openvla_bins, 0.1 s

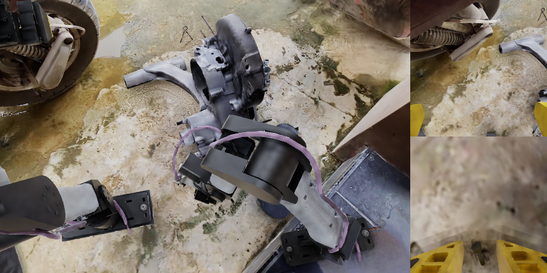R 1 150 891, -19 22 96, 33 -90 27, 28. L -328 -170 502, -10 -15 98, 98 -19 7, 94. Camera 899, -1 -34 -94

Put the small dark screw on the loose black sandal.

128 128 128 128 128 128 73 128 128 128 128 128 128 255
